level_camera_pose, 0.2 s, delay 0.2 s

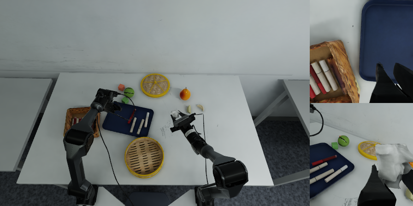R 130 863 478, -43 23 87, 87 -15 47, 43. L -252 937 542, -7 99 15, 98 10 -18, 23. Camera 1045, 1 84 54, 100 -2 0
R533716370457523587587485547043 L437734386493599515598510482023

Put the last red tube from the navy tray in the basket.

R533716370458524587587485546038 L455737389500599514596503472023
